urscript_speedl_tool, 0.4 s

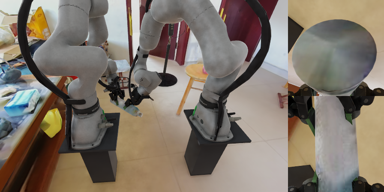R -126 653 798, -66 75 -4, 53 50 69, 48. L -184 648 847, 29 81 -52, 60 26 75, 52. Camera 847, 0 57 82, 100 0 0

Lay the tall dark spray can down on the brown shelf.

speedl(in_tool([-0.001, 0.001, -0.001, 0.00, 0.00, 0.00]), a=5) # right
rq_move(232) # right
speedl(in_tool([-0.001, 0.000, 0.001, 0.00, 0.00, 0.00]), a=5) # left
rq_move(222) # left
